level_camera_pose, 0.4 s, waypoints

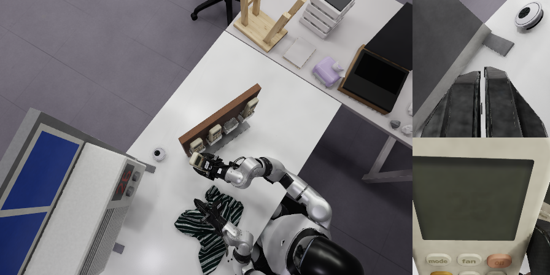R -24 828 107, -76 53 38, 40 -9 91, 47. L -32 912 -32, -73 24 64, 60 67 43, 0. Camera 1089, 0 97 23, 100 0 0
R494707277424553538540491591047 L492728242427524564560567543000

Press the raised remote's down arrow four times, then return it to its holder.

R486713267430565530533491594001 L493727243428523565560567543000
